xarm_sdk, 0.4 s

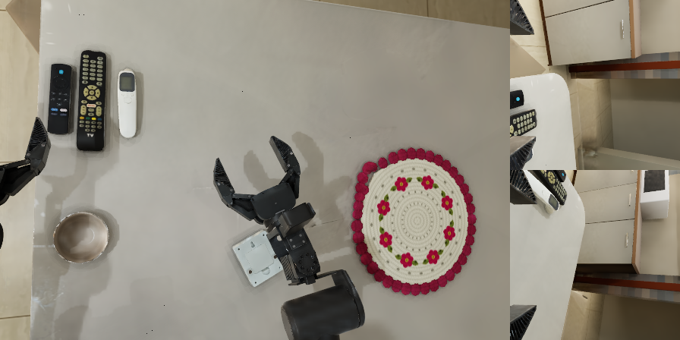R 541 -168 162, 89 36 -27, 37 -93 1, 108. L 588 223 176, 95 -14 -29, -15 -99 0, 108. Camera 445 3 853, 6 -27 -96, -2 -96 27
right.set_servo_cartesian([541.1, -167.9, 162.0, 178.0, -74.1, 23.9])
right.set_gripper_position(850)
left.set_servo_cartesian([588.0, 223.0, 175.8, -179.5, -73.2, -9.0])
left.set_gripper_position(850)

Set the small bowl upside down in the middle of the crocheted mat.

right.set_servo_cartesian([462.4, -79.6, 119.3, 181.4, -73.8, 41.0])
